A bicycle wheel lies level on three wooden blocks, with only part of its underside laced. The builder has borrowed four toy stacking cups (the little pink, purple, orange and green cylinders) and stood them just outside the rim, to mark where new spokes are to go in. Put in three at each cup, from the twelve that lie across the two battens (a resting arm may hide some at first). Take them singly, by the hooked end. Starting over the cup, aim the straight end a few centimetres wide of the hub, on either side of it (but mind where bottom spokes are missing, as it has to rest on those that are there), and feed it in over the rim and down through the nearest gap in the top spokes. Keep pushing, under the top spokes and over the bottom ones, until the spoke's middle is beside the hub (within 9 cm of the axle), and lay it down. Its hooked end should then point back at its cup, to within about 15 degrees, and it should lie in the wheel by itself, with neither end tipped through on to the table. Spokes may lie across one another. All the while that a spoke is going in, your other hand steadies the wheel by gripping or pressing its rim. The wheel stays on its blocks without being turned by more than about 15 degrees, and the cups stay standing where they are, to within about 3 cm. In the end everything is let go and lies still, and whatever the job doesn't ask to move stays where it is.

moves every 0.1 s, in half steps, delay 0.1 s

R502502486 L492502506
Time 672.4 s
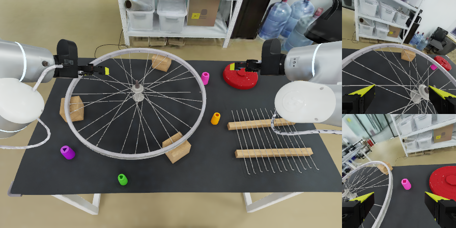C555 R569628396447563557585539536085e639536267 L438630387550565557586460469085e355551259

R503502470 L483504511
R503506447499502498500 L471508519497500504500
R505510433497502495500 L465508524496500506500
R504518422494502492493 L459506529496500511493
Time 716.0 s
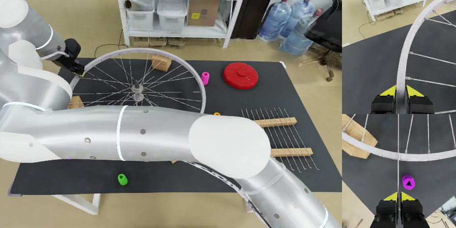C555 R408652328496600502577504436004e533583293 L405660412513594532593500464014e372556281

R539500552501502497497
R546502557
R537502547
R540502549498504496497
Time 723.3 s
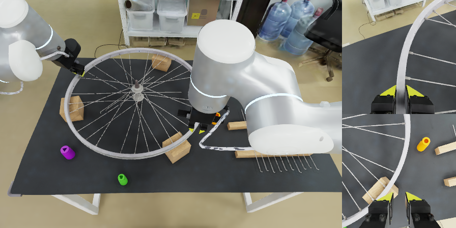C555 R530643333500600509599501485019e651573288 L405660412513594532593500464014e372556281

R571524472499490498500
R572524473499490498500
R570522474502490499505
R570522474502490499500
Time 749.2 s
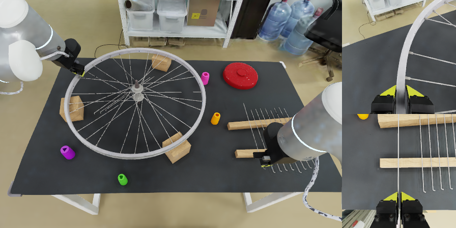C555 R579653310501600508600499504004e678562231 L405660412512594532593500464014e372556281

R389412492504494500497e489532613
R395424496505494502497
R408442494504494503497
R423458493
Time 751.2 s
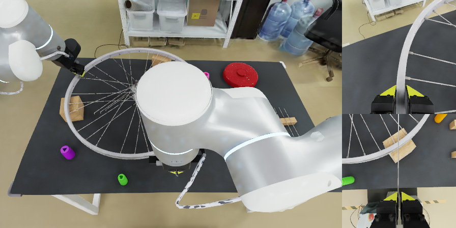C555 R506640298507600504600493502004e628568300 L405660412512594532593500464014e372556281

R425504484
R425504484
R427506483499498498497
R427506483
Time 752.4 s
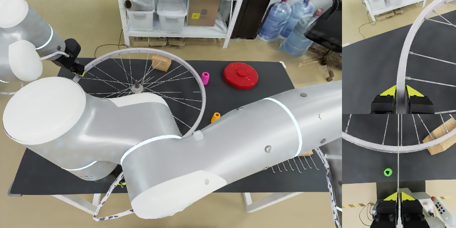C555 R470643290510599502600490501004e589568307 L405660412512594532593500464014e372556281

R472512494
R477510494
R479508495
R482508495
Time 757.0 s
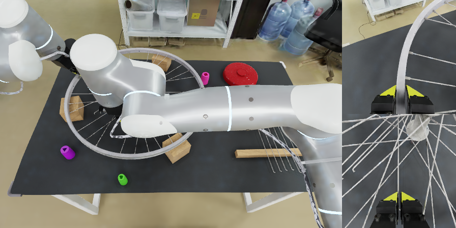C555 R461662354500599514600500500004e584585313 L405660412512594532593500464014e372556281

R503506510
R504506512
R504506507
R502504504
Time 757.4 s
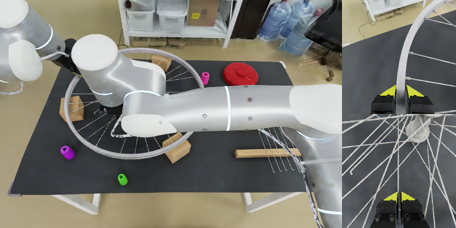C555 R461663355500599514600500500004e584586313 L405660412512594532593500464014e372556281

hold
hold
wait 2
R503502501500500500514
R500500500500500500508
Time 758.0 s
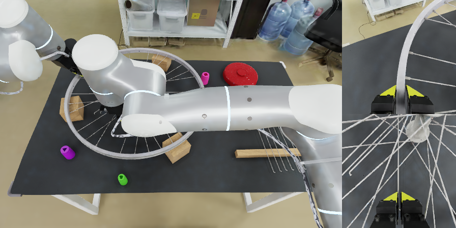C555 R461663355500599514600500500007e584586313 L405660412512594532593500464014e372556281

R500500500
hold
hold
hold
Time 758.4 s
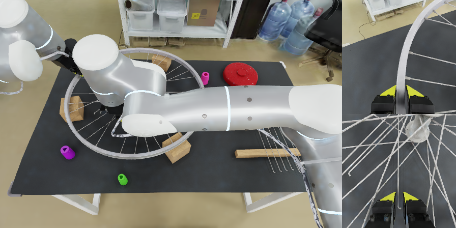C555 R461663355500599514600500500012e584586313 L405660412512594532593500464014e372556281

hold
R499484498
R501468497
R502440495
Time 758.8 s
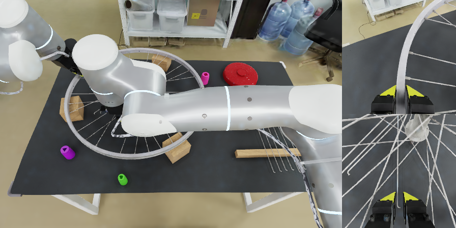C555 R461662354501599513600499500012e584584313 L405660412512594532593500464014e372556281

R504422494
R533410486
R567406478
R589408476
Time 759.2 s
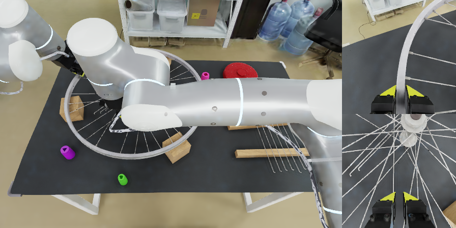C555 R467648350501599513600499500012e591578311 L405660412512594532593500464014e372556281

R597412479
R598416478501500502500
R598416478
R575438485502498504500
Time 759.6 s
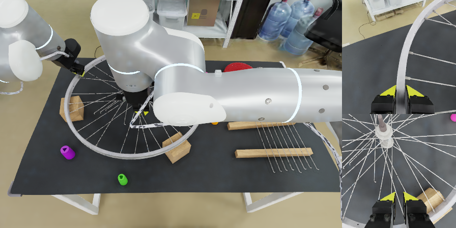C555 R486633345501599512600499501012e607571307 L405660412512594532593500464014e372556281

R553462489
R556492486
R567506482
R573514481
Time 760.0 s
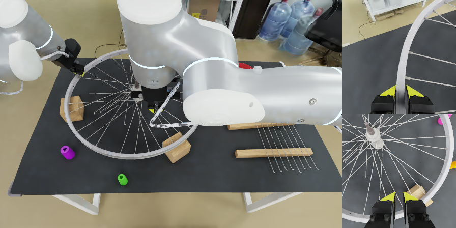C555 R496630343500599513600500502012e620569303 L405660412512594532593500464014e372556281

R573518481
R573520481500498500505
R573518481499498498505
R573518481
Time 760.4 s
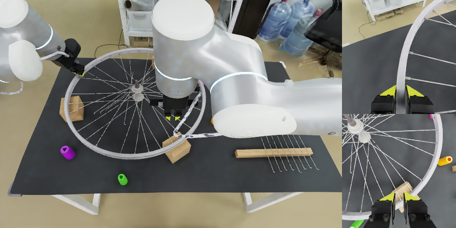C555 R510634339500599512600500503016e633571298 L405660412512594532593500464014e372556281

R571518481
R573518480500498500500
R573520481
R573520481
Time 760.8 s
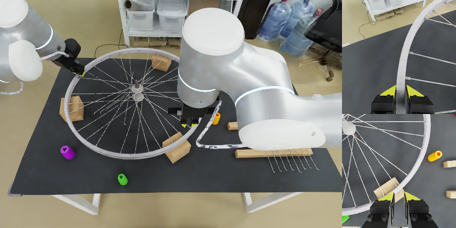C555 R522637335500599512600500505016e645572291 L405660412512594532593500464014e372556281

R573520481
R573518481500500500500
R573518481
R573520481500500500505
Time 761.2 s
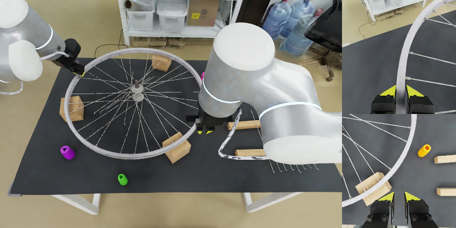C555 R535641331499599512600500506016e656572282 L405660412512594532593500464014e372556281

R573520480500500500506
R574520479
R574520479499500498500
R575522481
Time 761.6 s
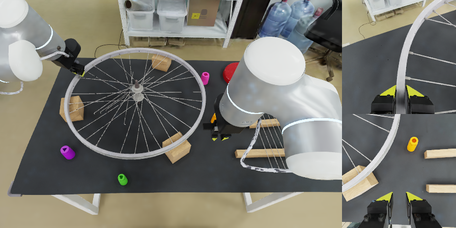C555 R548645327499599511600500508021e666572270 L405660412512594532593500464014e372556281

R573520481
R574522479
R574522479
R576522478
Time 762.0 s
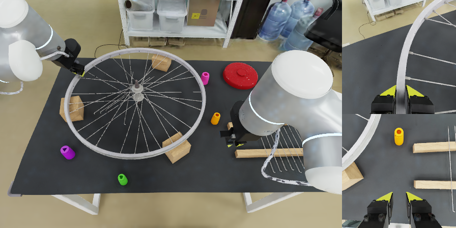C555 R561649324498599511600501508021e673569256 L405660412512594532593500464014e372556281

R576522478499502498500
R576522478
R576522478
R578522477
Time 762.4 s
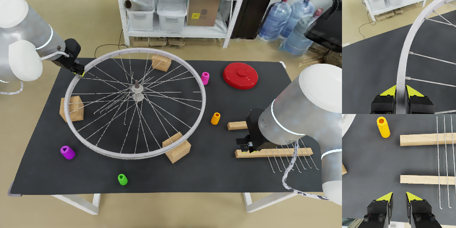C555 R573653320498599511600501509021e676564240 L405660412512594532593500464014e372556281

R578524477
R578524477498502496500
R575524476
R552518483498504496500
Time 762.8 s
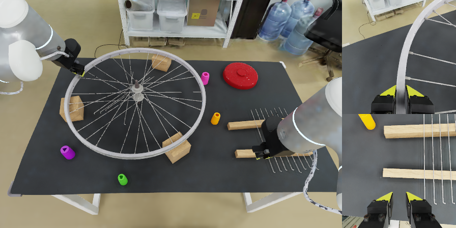C555 R586657317497599511599502510021e675556226 L405660412512594532593500464014e372556281

R546518484498504496505
R540516487499502498505
R544518485
R534516488
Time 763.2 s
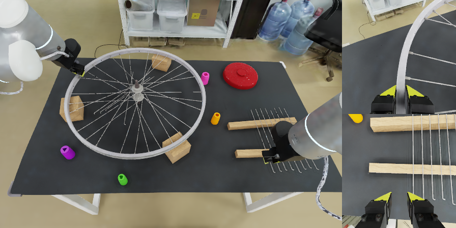C555 R593660315498599511600501509026e671550218 L405660412512594532593500464014e372556281

R529514490
R522512491
R521510492
R517508494
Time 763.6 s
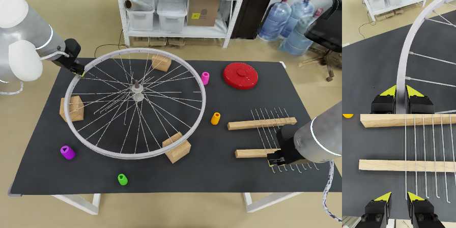C555 R597662314499599511600500508026e669546215 L405660412512594532593500464014e372556281

R517508494
R514506493
R514506493
R513506494
